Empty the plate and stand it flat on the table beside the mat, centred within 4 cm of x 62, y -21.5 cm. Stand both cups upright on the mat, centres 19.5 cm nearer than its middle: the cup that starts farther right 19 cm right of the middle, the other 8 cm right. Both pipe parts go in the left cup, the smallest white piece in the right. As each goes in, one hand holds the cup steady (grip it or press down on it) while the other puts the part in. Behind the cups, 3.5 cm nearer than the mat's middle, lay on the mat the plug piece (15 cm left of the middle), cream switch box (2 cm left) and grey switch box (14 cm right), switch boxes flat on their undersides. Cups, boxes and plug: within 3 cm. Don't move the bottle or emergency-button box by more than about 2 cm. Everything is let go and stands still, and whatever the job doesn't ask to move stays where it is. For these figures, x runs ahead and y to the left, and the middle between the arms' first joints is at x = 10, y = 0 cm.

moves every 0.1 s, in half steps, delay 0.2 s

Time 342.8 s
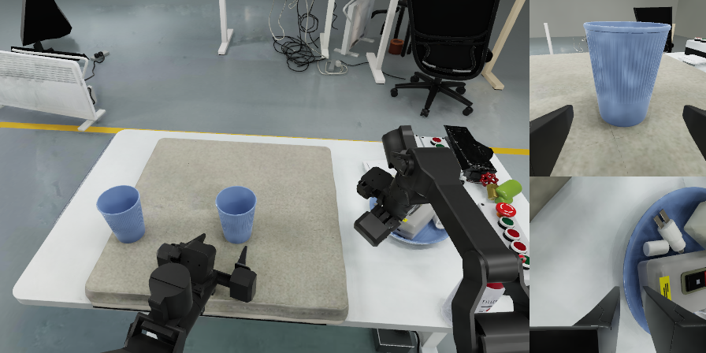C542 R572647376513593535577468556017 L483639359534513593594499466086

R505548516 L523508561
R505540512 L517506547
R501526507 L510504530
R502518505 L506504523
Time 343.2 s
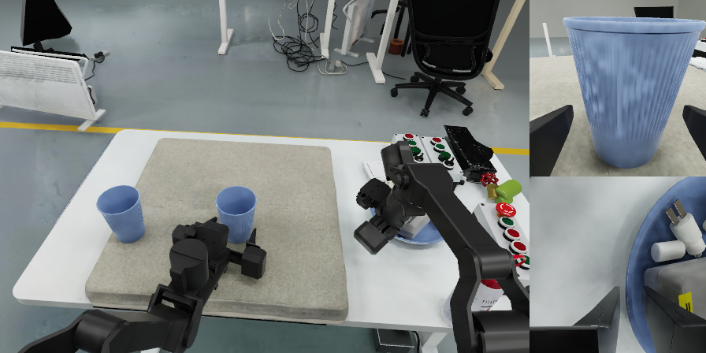C542 R573657379513593535577468556017 L487641370534513593594499466086

R500508504 L503500511
L503500504
hold
hold
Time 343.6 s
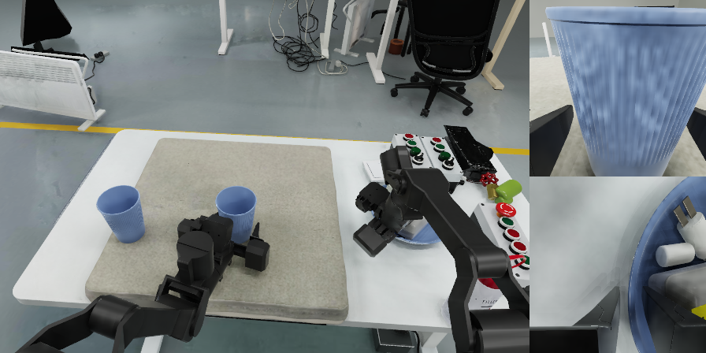C542 R574659379513593535577468556017 L488642373534513593594499466086

R498500499499500502482 L500498500503500499460
R498500499499500502482 L500498500503500499460
R500502500500500500491 L500498500502500501460
R500502500500500500491 L500502500500500500460
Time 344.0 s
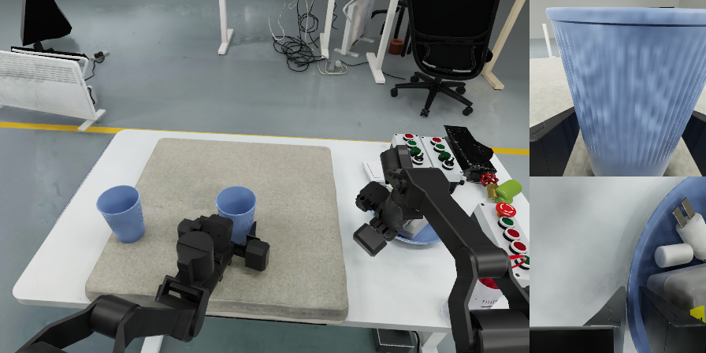C542 R574659380513593535577468556009 L488642373534512593594499466064

R500502500500500500491 L500500500500500500460
R500500500 L500500500500500500460
hold
hold
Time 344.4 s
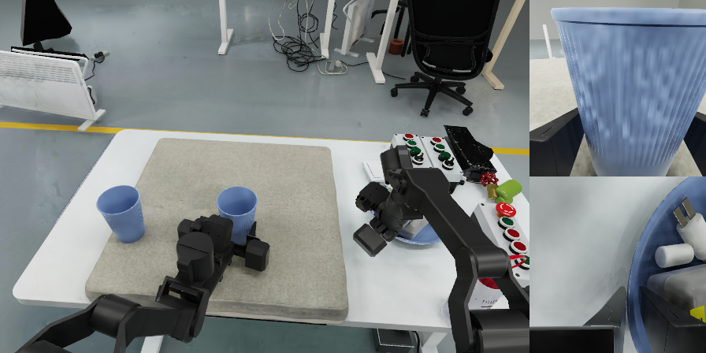C542 R574659380513593535577468556009 L488642373534512593594499466064

R497500492498492499491
R497500485498484499491
R496504473497476496491 L500488500
R494502468497470496491 L500474500
R493504465496466495491 L500466500
R494502468496466495491 L499466497
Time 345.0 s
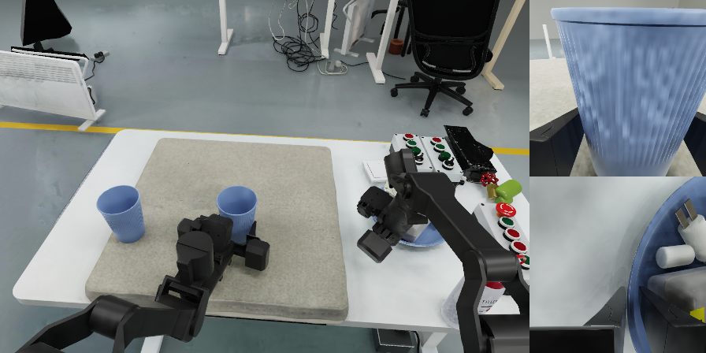C542 R573659375510593535567468567008 L488640373534512593594499466064

R495502466497468496492 L500480500
R495502466497468496492 L500492500
R497502467497466496492
R497504467496466494492
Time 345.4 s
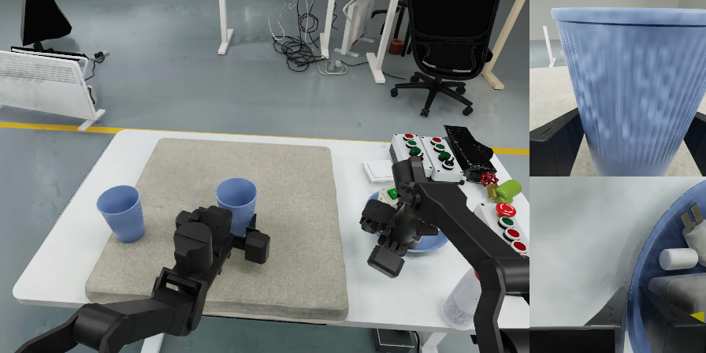C542 R573659369504594535550468581008 L488635373534512593594499466064

R498502465496464494492
R499504466496464494491
R499504466498460495491
R499504466499460493491
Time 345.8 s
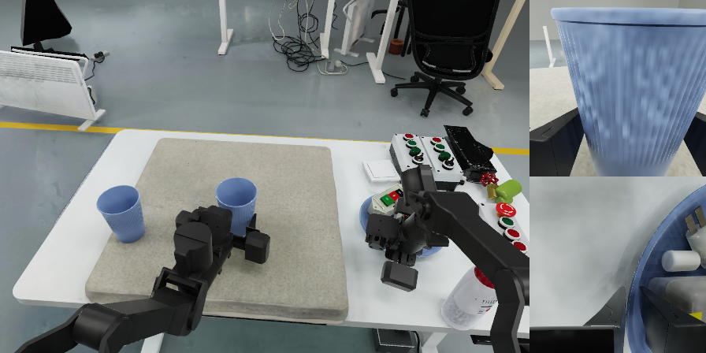C542 R573659362499594533528469591009 L488635373534512593594499466064

R501502471499464493491
R500502478498472495491
R502502487499486497491
R498502495
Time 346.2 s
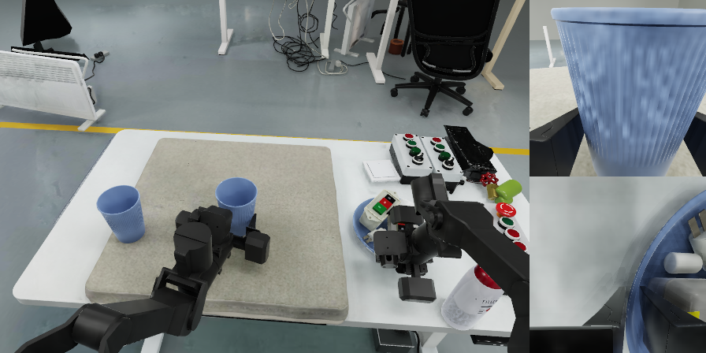C542 R573659357494594532504468595009 L488635373534512593594499466064

hold
hold
hold
hold
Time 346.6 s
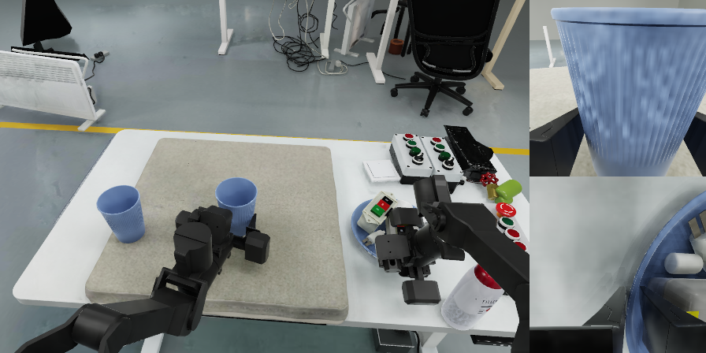C542 R573659356494595532502468595009 L488635373534512593594499466064

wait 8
R500502500500500500514 L530500486500508500490
R501500498500500500508 L560500470500516500490
R500500500500500500508 L592500448500524500490
R500500500500500500495 L608498434500530500490
R501476494 L612500422500532500490
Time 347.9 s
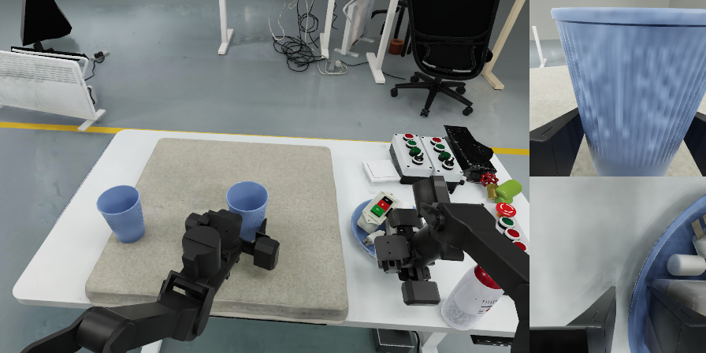C542 R573659356494595532501468595014 L498635368542512590591499458064

R505454489 L608500416500532500490
R504442488 L599504411500532500490
R502444487 L593506410500530500490
R502468492 L555524445500518500490
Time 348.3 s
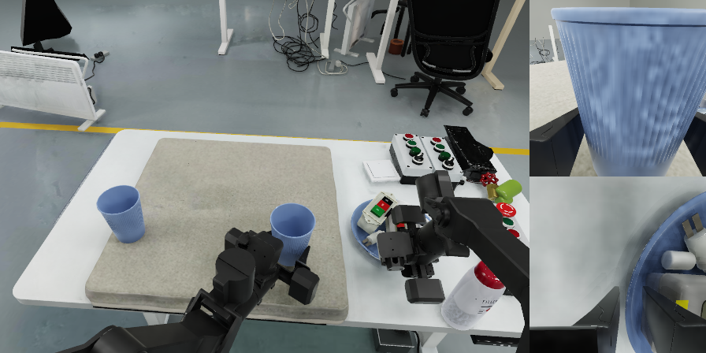C542 R573652354494595531501469595017 L520636351562513578578499438064

R501488498 L520538479500506500490
L500534500
L500522500
L500508500
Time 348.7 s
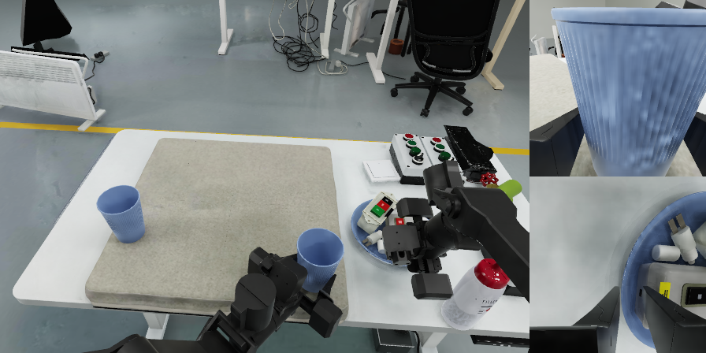C542 R573648353494595531501469595017 L527641343568513572573499432064

L500504500
hold
hold
hold
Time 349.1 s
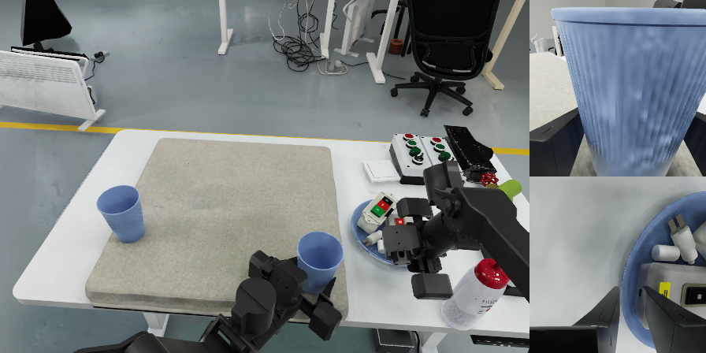C542 R573648353494595531501469595017 L527642343568512573573499432064

R500496509501520503540 L499502502500500500523
R499494520499538506540 L500502500500500500523
R495488531503562513536 L498502499500500500522
R494486538504576513514
R493484539507582517500 L484496483
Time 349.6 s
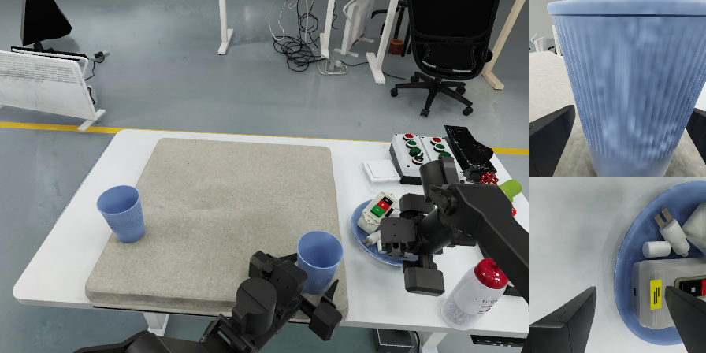C542 R573647356498594533524469592064 L527642343568512572573499432088

R492484538509582518500 L467490468
R491484536511580517500 L439490457499496502500
R489486535512580520500 L418488458500492500500
R487484534516580522500 L396494492500480500500
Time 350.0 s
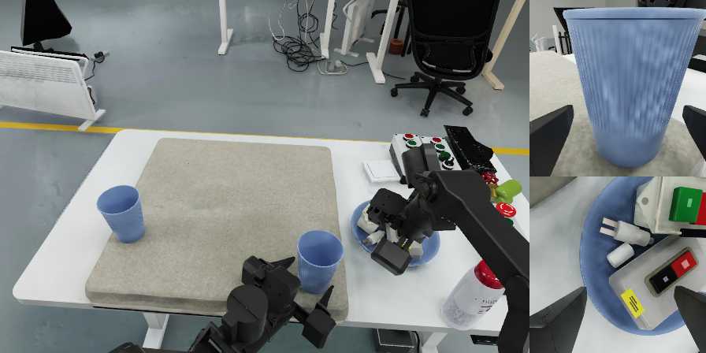C542 R571644364508593537573470561068 L521640338567512573574499432086

R487482534520580522500 L385494527500470500500
R485484533520578522500 L376496540500464500500
R483482534524576523500 L374498535500464500500
R482482531525574526500 L375500530500462500500
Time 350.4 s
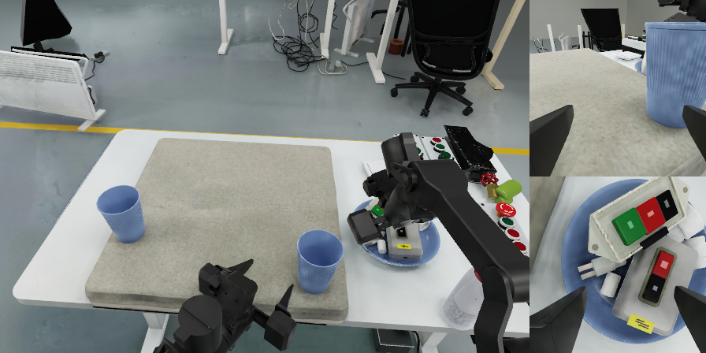C542 R568641371518589541597477509068 L498639340553513584585499447086

R483482529527574527500 L375498530500462500500
R483482529528574528500 L373496529500462500500
R479484528531572527500 L373498529500462500500
R482486522528558523500 L375498528500462500500
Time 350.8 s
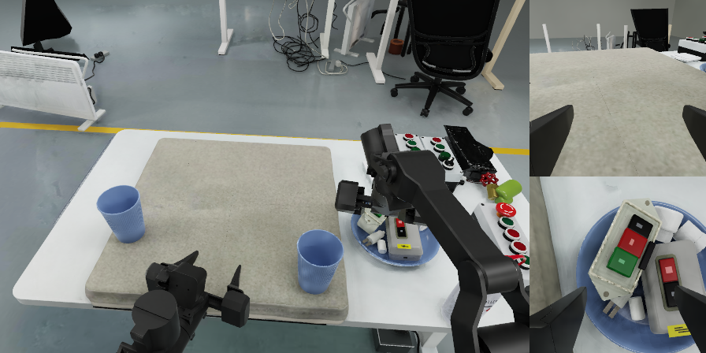C542 R564638377525585546590497456068 L473639347528513595596499472086

R486488515521546520500 L375496528502462501500
R495494509511524510500 L373496525502462501500
R499498502504508502500 L373498520500462500500
L395498512500470500500
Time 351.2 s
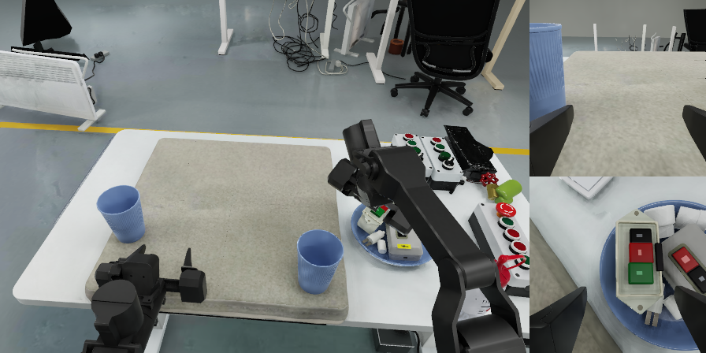C542 R561636380531582549569516430068 L448638353502512599600499498086

L419498506500476500500
L458498503500488500500
L486498502
hold
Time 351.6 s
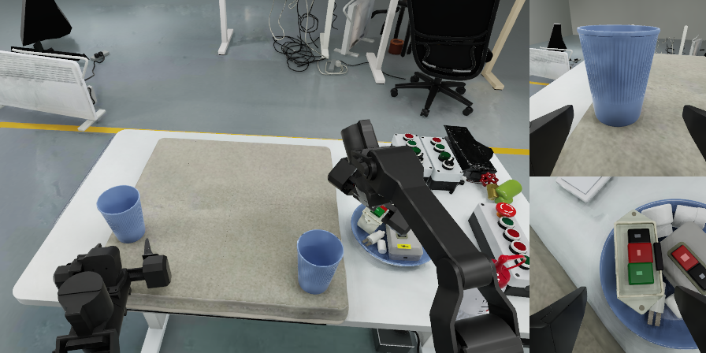C542 R561636380531582549570515430068 L431638355485513598599499515086

hold
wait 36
R501502503504498500500 L498500521
R504502505511498501500 L495502540
R506506501517496502500 L491506563
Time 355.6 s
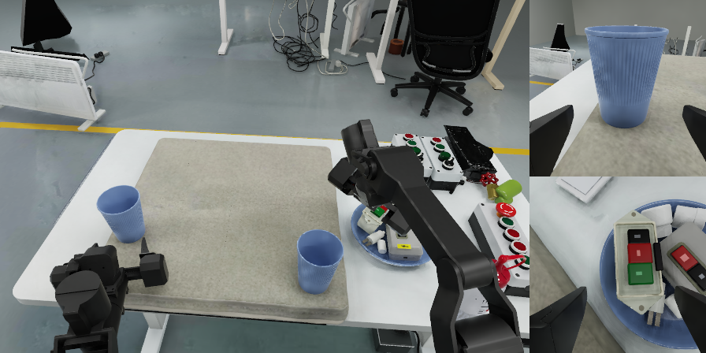C542 R561636380531581549570515430068 L431639356485513598599499515086

R510510498520496501500 L487512574
R514528507515496501500 L488512563
R518542518513498502500 L492510547
R516544522506498501500 L494506533
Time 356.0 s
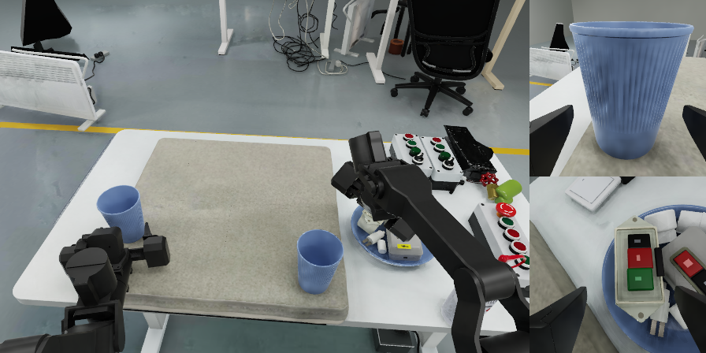C542 R563639381529575560572524435068 L429641369485513598599499515086

R511540522 L496504525
R505526516 L496502512
R505518512
R502510505
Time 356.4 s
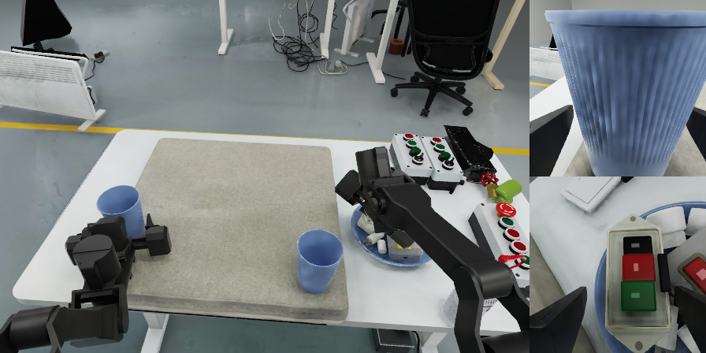C542 R566647385529573562572526436068 L428642374485513598599499515086

hold
hold
hold
hold
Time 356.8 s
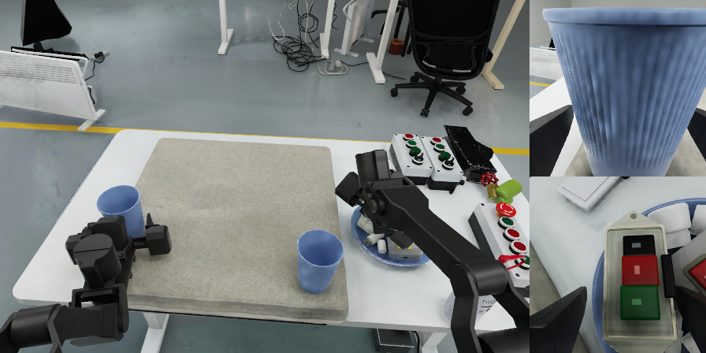C542 R567648385529573562572526436068 L428642374485513598599499515086

R500500500500500500491 L500502500500500500491
R500500500500500500491 L500502500500500500491
R500500500500500500482 L500500500500500500482
R498500499500500500491 L500500500500500500482
R500500500500500500482 L500500500500500500482
R500500500500500500491 L500500500500500500482
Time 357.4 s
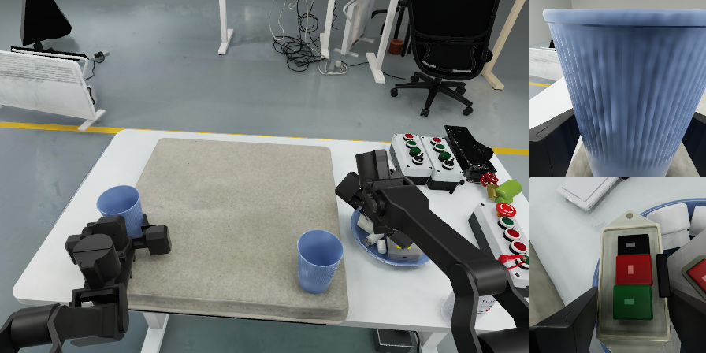C542 R567648385529573562572526436048 L428642374485513598599499515066

R500500500500500500482 L500500500500500500482
R501500498500500500482 L500500500500500500491
R501500498500500500491 L500500500500500500491
R501500498500500500491 L500500500500500500491
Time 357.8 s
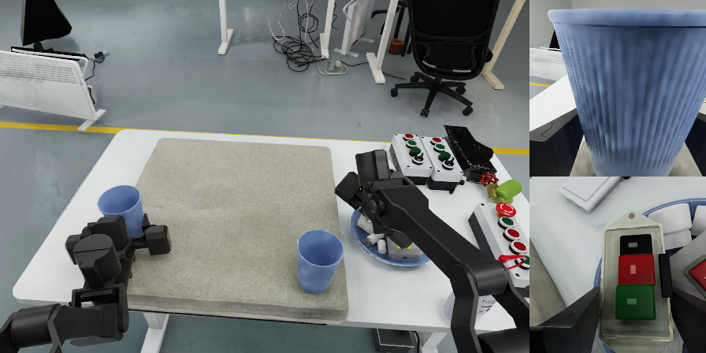C542 R566648386528573562572527436046 L428642374485513598599499515064

R498500499500500500491
hold
hold
hold
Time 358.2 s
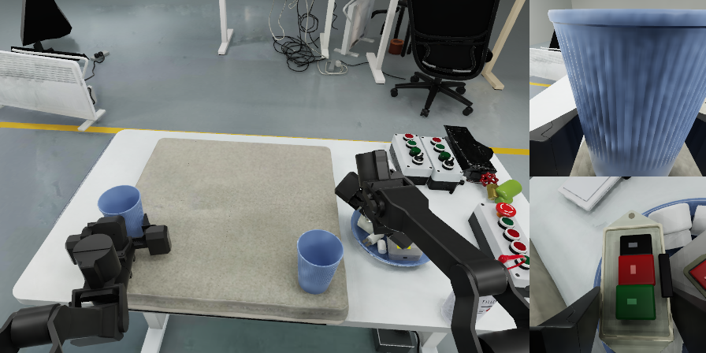C542 R566648385528573562572527436046 L428642374485513598599499515064

R500484500 L500486500
R500470500 L500474500
R498444499 L500466500
R498422499 L500468500
R499428497 L500480500
R500442496 L500490500
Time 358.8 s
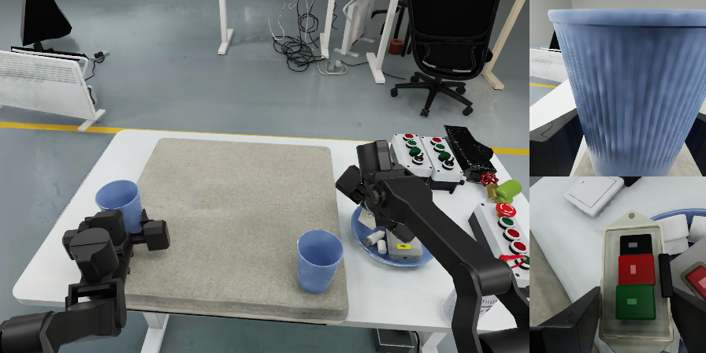C542 R566639385528574561572526436046 L428637374485513598599499515064

R502472496
R500490500
hold
hold
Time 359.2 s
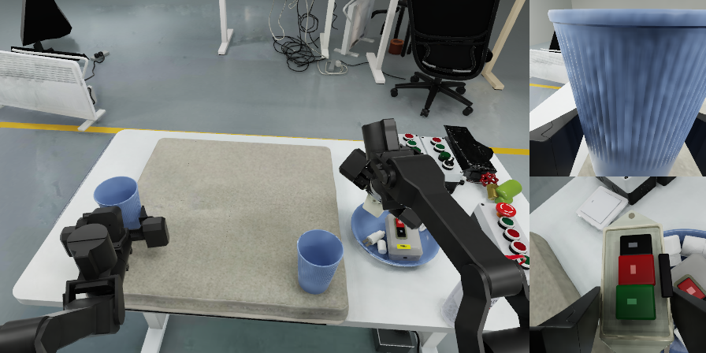C542 R566632385528574561572526436046 L428636374485513598599499515064

R500496500
R500496500
hold
hold
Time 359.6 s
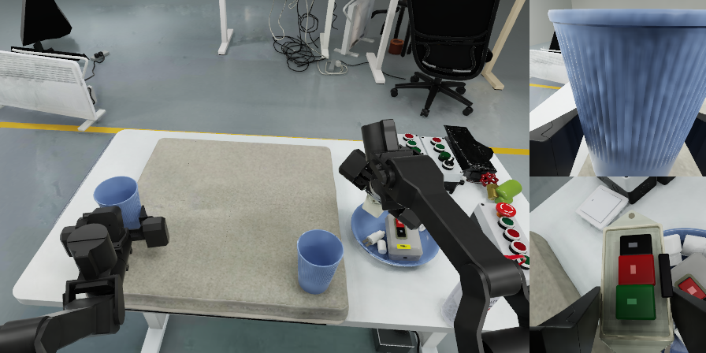C542 R566632385528574561572526436046 L428635374485513598599499515064

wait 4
R468498506499486497490 L499504488
R435498512498470495490 L497506476
R392498514500452491490 L498510461500496500490
R370498512501442489490 L497512453
R362498506503440486490 L496516451
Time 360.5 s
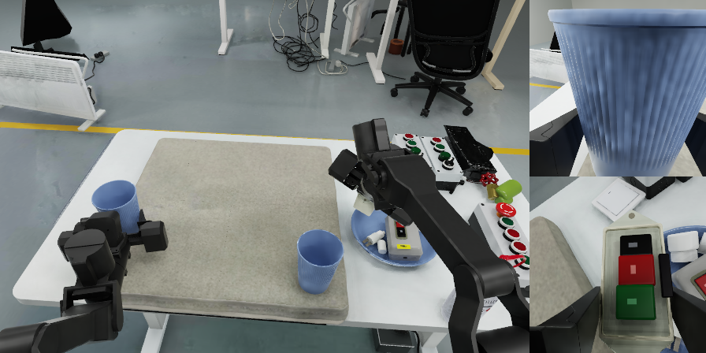C542 R555632387519573565583524449046 L427636370485513598599499515064

R360496501505440487490 L495514453500496500490
R362494493506440488490 L498518465
R362492488507440486490 L500524478
R362494479510440485490 L498520490
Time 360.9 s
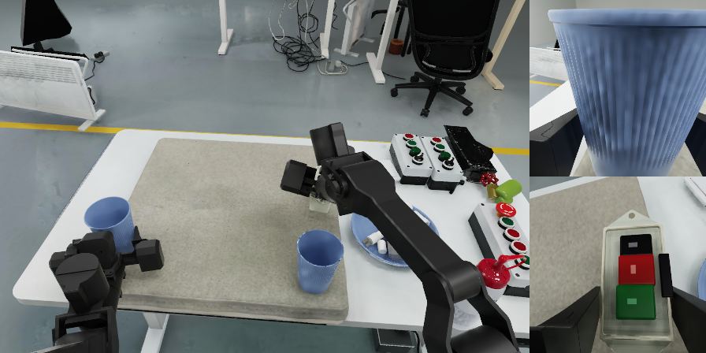C542 R527631387496571571598517489046 L427639361482513598598499518064

R365490474512442486490 L499516497
R367492466513442488490 L500510500
R368492460515442488490 L503508499
R386510473514452489490 L503504499
